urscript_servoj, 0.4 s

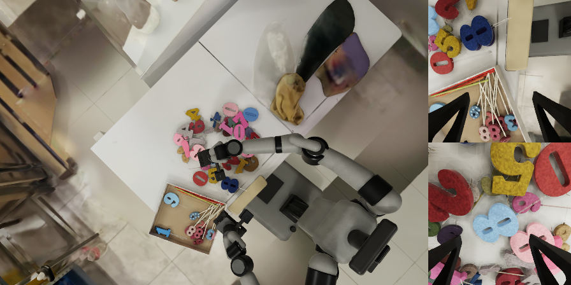R joints -67 -2 -65 -51 -23 -12 -75, 525 80 56, 0 5 -100, 57 82 4, 89. L joints -63 105 -71 -139 11 10 -49, 309 239 138, 17 -29 -94, -98 6 -20, 80. Camera 517 95 1366, 3 -5 -100, -78 -63 0
servoj([-1.1626, -0.0391, -1.1348, -0.8946, -0.3983, -0.2152, -1.3174]) # right
rq_move(3) # right
servoj([-1.0909, 1.8291, -1.2456, -2.4212, 0.1944, 0.1824, -0.8524]) # left
rq_move(28) # left

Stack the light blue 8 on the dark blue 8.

servoj([-1.0933, -0.0953, -1.1376, -0.8100, -0.4751, -0.2229, -1.2705]) # right
rq_move(0) # right
rq_move(25) # left
